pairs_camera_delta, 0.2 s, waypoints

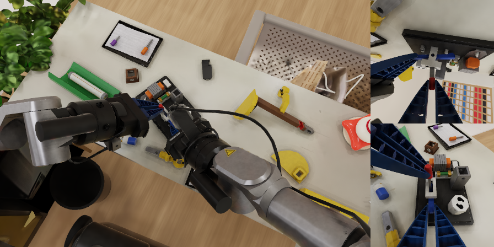R -28 7 744, -46 -36 81, 78 -60 18, 10. L -69 -39 709, 66 -15 74, -61 -68 41, 10. Camera 758, 0 -29 -96

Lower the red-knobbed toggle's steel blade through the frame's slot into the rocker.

R: position x=+1 y=+1 z=+1 rotation rx=+0.0 ry=+0.0 rz=+0.0 grip=-10 | L: position x=+0 y=+3 z=+9 rotation rx=-0.1 ry=-0.7 rz=+0.0 grip=-10
